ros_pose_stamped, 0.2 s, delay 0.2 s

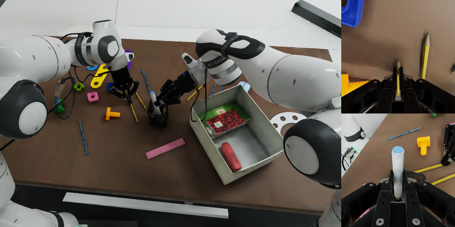R 462 70 131, -41 80 -44, 91 31 -28, 16. L 534 212 14, -38 -19 -91, 46 -89 0, 6. Camera -8 -38 847, 51 6 -86, 9 -100 -2
right_pose: {position: {x: 0.4616, y: 0.0699, z: 0.1312}, orientation: {x: -0.552, y: -0.645, z: -0.200, w: 0.489}}
right_gripper: {position: 0.0159}
left_pose: {position: {x: 0.5335, y: 0.2116, z: 0.0139}, orientation: {x: 0.948, y: 0.230, z: -0.212, w: 0.049}}
left_gripper: {position: 0.0063}

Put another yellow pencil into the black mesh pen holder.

right_pose: {position: {x: 0.4663, y: 0.0583, z: 0.1337}, orientation: {x: -0.558, y: -0.646, z: -0.200, w: 0.480}}
right_gripper: {position: 0.0372}
left_pose: {position: {x: 0.5324, y: 0.2121, z: 0.0573}, orientation: {x: 0.967, y: 0.171, z: -0.170, w: 0.081}}
left_gripper: {position: 0.0000}
